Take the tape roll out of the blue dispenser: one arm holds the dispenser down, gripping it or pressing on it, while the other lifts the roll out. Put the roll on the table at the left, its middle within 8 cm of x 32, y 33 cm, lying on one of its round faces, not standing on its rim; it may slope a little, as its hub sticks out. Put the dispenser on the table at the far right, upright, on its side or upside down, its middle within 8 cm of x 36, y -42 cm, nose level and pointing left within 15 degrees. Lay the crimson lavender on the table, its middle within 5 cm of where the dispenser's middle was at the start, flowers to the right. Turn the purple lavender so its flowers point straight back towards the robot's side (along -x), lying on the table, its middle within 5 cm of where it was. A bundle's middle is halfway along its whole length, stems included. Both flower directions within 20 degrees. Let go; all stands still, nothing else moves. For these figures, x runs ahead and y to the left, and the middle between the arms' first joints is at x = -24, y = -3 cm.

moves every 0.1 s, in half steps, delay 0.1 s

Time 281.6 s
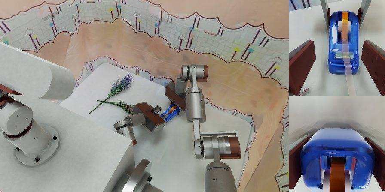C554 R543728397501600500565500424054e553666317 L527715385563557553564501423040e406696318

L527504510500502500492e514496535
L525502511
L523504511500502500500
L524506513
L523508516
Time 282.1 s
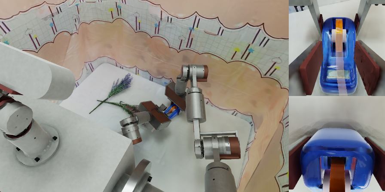C554 R543728397501600500565500424054e553666317 L533717388564557552563501422033e410694324

L523508516
L523508516
L522506514
L512502508
hold
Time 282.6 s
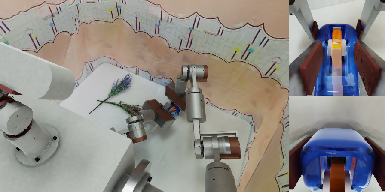C554 R543728397501600500565500424054e553666317 L538719392564557552563501422033e414692327

L500500500500502500467
L500500500500502500467
L500500500502500499486
L500500500500500500492
L500500500500500500492
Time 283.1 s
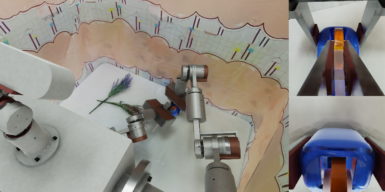C554 R544728397501600500565499424054e553666317 L538719392564556552563501422008e414692327

L500500500500500500492
L497488497
L494476496
L493474494
L493474494
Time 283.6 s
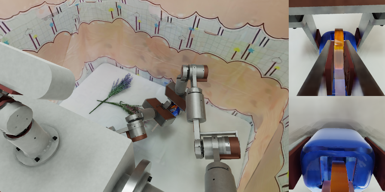C554 R544728397501600500565499424054e553666317 L537714391564556552563501422008e414692327

L493474494
L496482495
L492484493
L489480490
L487478491
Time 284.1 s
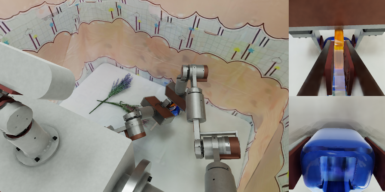C554 R544728397501600500565500424054e553666317 L535709389564557552563501422008e414692326

L487478491
L486478489
L486478489
L486478489
L486480489e493504503
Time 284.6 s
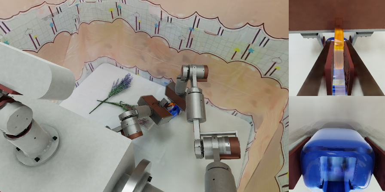C554 R544728397501600500565500424054e553666317 L532703387564556552563501422008e413693324

L492486493e495504509
L497496499
hold
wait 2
R506492493
R514484487
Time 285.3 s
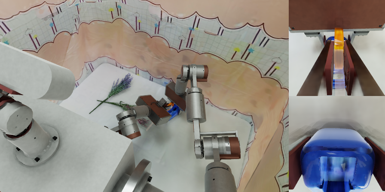C554 R543728397501600500565500424054e554667317 L531702385564557552563501422008e412693324

R515482484
R515484484
R514482483
R516482482
R515482484
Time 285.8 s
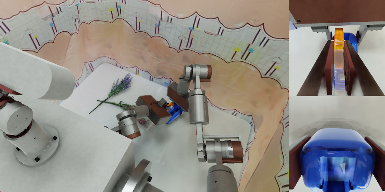C554 R546723392501600500565499424054e556669315 L531702385564557552563501422008e412693324

R514486487
R507492492
hold
hold
hold
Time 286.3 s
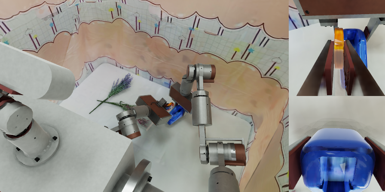C554 R548721390501600500565499424054e558670313 L531702385564557552563501422008e412693324

R505498502501504502490e500500500
R524492504503518503490e500504496
R552488502505534502490e499510489
R577486495507548501490e500514485
R601488484506562504490e500518480
R622496468504572505490e501518478
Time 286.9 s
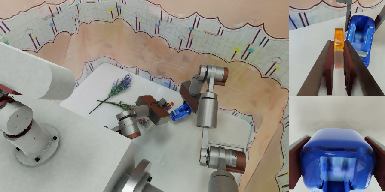C554 R564718390499600505535505406054e558673310 L531702385564557552563501422008e412693324

R634506447501576502490e504520476
R636514428496576502490e506518475
R626520415495572503490e507516477
R605524414493564503490e505516478
R579524424493550503490e505512482
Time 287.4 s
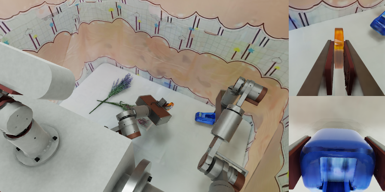C554 R597721372500600503468503405054e559677305 L531702385564557552563501422008e412693324

R546516452496528502490e501508488
R518506481498510501490e500504496
R503500497
hold
hold
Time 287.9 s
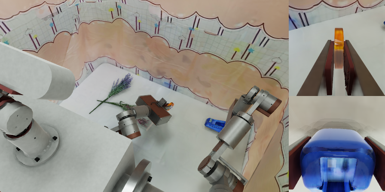C554 R603724365500600500457500410054e560678303 L531702385564557552563501422008e412693324

hold
L499500503e500500500
L492498512503500503492e501500502
L483496525508500507492e502500504
L475496540510500511492e503498505
L467494553511500515492e503498507
L458494561512500516492e504498509
L451494569513500518492e502498510
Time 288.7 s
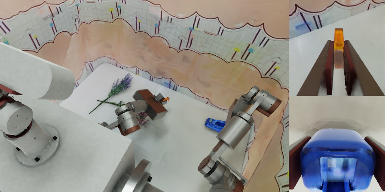C554 R603724365500600500456500410054e560678303 L523700396558558557561515422008e413693325

L442494575515502522492e503498512
L433492580516502526492e504496514
L425494581514502526492e505496515
L419496582513502529492e506496517
L413496582512502530492e506496517
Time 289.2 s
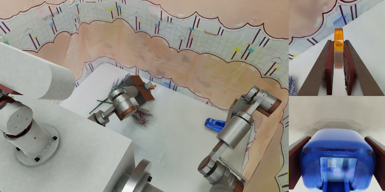C554 R603724365500600500456500410054e560678303 L505699417545562564552540424008e414692329

L406496579510502531492e505494520
L402498574508502532492e505496520
L399500571506504532492e505494520
L395502564504506533492e504494518
L396504557502506532492e502496519
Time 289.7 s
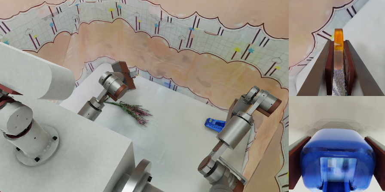C554 R603724365500600500456500410054e560678303 L479699436528569567532559426008e415691334

L397506550501506530492e502496519
L399506545500506529492e501496517
L404508536497506528492e501496517
L410508529496506524492e502494519
L416508524495506522492e503496516
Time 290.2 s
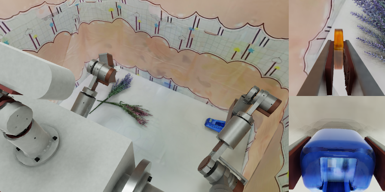C554 R603724365500600500456500410054e560678303 L453700447513575565510564424008e415690338

L425508519494508520492e502496514
L436506514494506516492e501496513
L445506510495504513492e501498511
L454506506496504511492e499498507
L467504504497504508492e500500504
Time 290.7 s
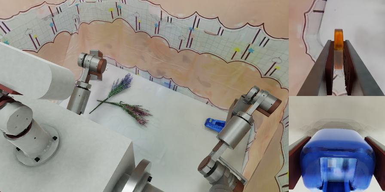C554 R603724365500600500456500410054e560678303 L437702451505580560496561421008e416689341

L481502502e500500504
L494500501e499500503
hold
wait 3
R500504500 L500512500
R500506500 L500526500
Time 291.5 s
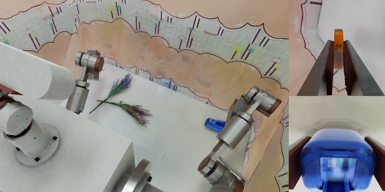C554 R603724365500600500456500410054e560678303 L435702451504580560494560421008e414689342

R500508500 L500530500
R500508500 L498530501e469518504
R500508500 L500528500e465518505
R500508500 L497528499
R500506500 L497522499
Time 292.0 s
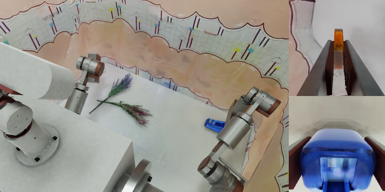C554 R603725365500600500456500410054e560678303 L434710451504580560494560420008e409692341

R500506500 L500522500
R500506500 L500524500
R500508500 L500528500
R500508500 L500530500
R500508500501500497490 L500530500
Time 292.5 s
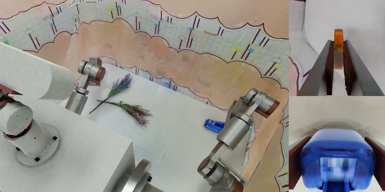C554 R603727365499600500456500410054e559679302 L434717451504580560494560420008e407694339

R500508500 L499528498
R500506500 L499520498
L500508500e491504504
hold
R500500500500500500517 L500500500498500501520
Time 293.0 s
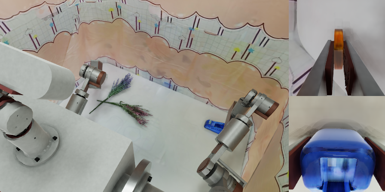C554 R604728365500600501456501410054e559679302 L434721451504580560494560421008e405695338

R500500500500500500517 L500500500498500501520
R502500499500500500512 L500500500500500500510
hold
hold
hold
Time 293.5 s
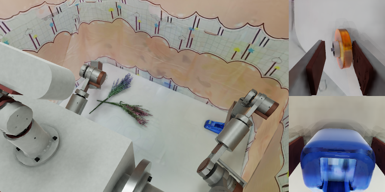C554 R604728365500600501456501410071e559679302 L434721451504580559494560420027e405695338

R500492500 L499496489497498499500
R500486500 L499490478495496498500
R500482500 L499488474495494498500
R500482500 L497490475495494498500
R500478500 L500488480487488495532
R497472499 L499486487481484493532
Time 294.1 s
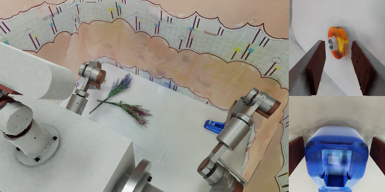C554 R603724365500600501456501410071e559679302 L433719445502585553500553415045e409693338

R497478499 L501484493487486495515e520486533
R495480498 L501486493484486494500e517484536
R489478494 L500484491481484493500
R491482495 L502484495487486495500
R489484494 L502484495487486495500
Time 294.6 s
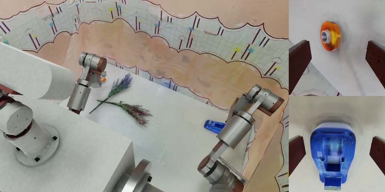C554 R602719364500600501455501411071e559678303 L434715443500591541515541410059e416687346

R482482491 L498484492481484493500
R483486492 L501486493484486494500
R483486492 L502486495486486493500
R481482491 L500484491483484492500e512478536
R484486494 L499484494484486494500e509480533
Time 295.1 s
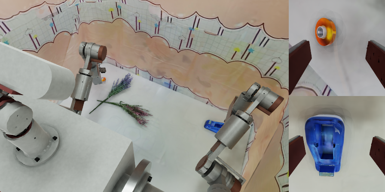C554 R598714362500600501455501411071e557678304 L434711440501597526530525408059e421682353

R492494497 L499492498493494499500
hold
hold
hold
L501502497497494497500e503496505
L505512491485482492500e511486515
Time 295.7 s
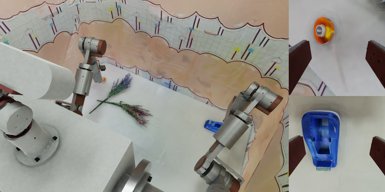C554 R597713362500600501455501410071e557678304 L434710440501597522535521409059e423678358

L515522480471468485500e519470526
L528520469460458481500e526460537
L539514460452456478500e529452539
L549506453450458479500e528450538
L551496454455464483500e524454533
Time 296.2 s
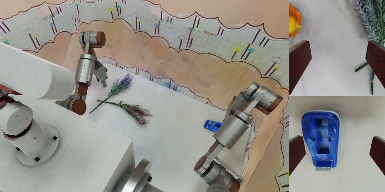C554 R597713362500600501455501410071e557678304 L441715431515598488567481429059e428670364

L546488461462474489500e519462526
L530488475477486493500e510476517
L511494490492496497500e504492505
hold
hold
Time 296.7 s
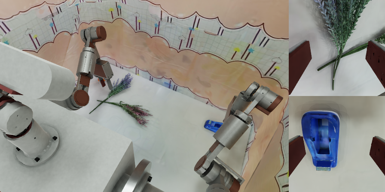C554 R597713361500600501455501410071e557678304 L447713425523593473574465442059e431664369

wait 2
L504512498
L509522496
L511526495
L511528495500498500500e512494488
L509528496e514492487
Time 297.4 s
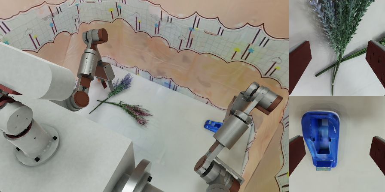C554 R597713361500600501455501410071e557678304 L449717425523593473574465443059e431665368

L511524495
L509524496
L505518497
L505516496500498500487
L506516495500498500487
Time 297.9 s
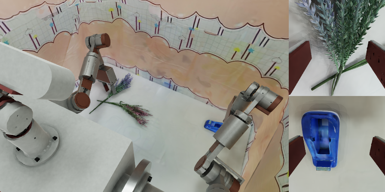C554 R597713361500600501455501410071e557678304 L451723424524593473574465443052e432665365

L504514494500500500495
L501506497
hold
L500500500500500500460
L500500500500500500460
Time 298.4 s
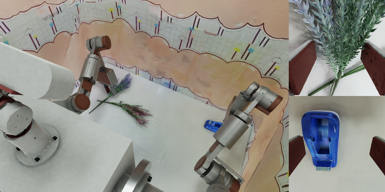C554 R597713361500600501455501410071e557678304 L452725423524593473575465443033e432665364

L500500500500500500467
L500500500500500500467
L500500500500500500467
L500488500
L500476500
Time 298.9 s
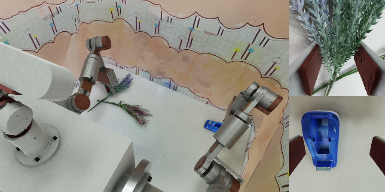C554 R597713361500600501455501410071e557678304 L452725423524593473575465443033e433665364

L500472500
L501470502
L501470502e511482506
L500472500
L502484499
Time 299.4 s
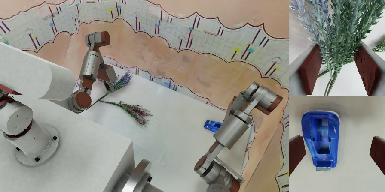C554 R597713361500600501455501410071e557678304 L452717423524593473575465444033e434663365

L502494499
L500498500
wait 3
L494492501502506499490e499500503
L475472503506520499490e497500508
L455448503512534501490e494500511
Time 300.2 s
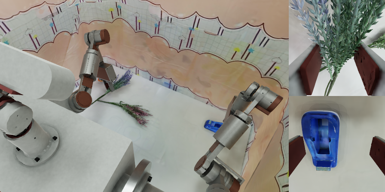C554 R597713361500600501455501410071e557678304 L450714423522594473570465438033e435662365

L445432501513540500490e493500514
L447430496513542500490e493500514
L455440494512536501490e494500511
L473462495506522499490e496500506
L490486498502508499490e499500503
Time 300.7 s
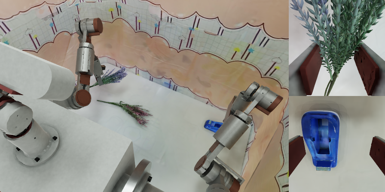C554 R597713361500600501455501410071e557678304 L438699422514596477545473415033e433662368

hold
hold
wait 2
R496498506e501500502
R483494521504500498500e497498503
R467486542507498497500e492498506
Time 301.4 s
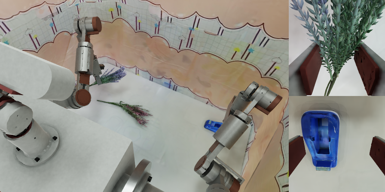C554 R596713363501600501455501411071e556678304 L438699422514596477545473415033e433662368

R445480561511496495500e487494510
R424474577515496495500e484494512
R405472584516496497500e482492513
R386470586517494499500e481490516
R367468584520494500500e479490516
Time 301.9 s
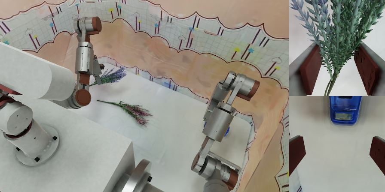C554 R574706382504599515457515411071e552677307 L438699422514596477545473415033e433662368

R350472576518494501500e478490515
R337478562515492504500e479488516
R332482547514494507500e479488516
R329490531510494508500e481488516
R332500514506494508500e481488516
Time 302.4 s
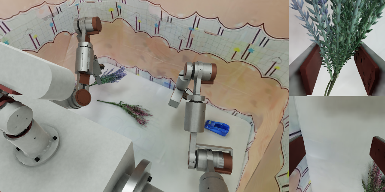C554 R531701398498596528460525412071e547674311 L438699422514596477545473415033e433662368

R343506498503496507500e483488515
R356514485502496508500e486490513
R375520477499496507500e488490512
R392522471496498506500e490490511
R411522471496500506500e491490509
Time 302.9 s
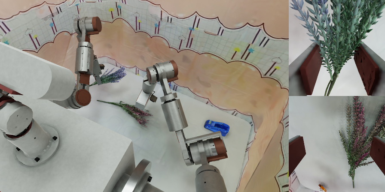C554 R495705394491595528459522411071e543672314 L438699422514596477545473415033e433662368

R432520472495500504500e493494508
R452516478e494494507
R474508488498500501500e497496503
R491504495e498498501
hold
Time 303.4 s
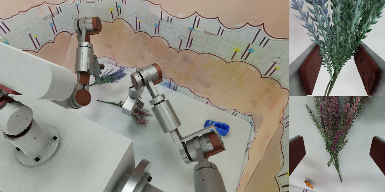C554 R484709389488596526458519411071e542671315 L438699422514596477545473415033e433662368

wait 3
R497510503
R497522508
R498526510
R498526510
R498526510
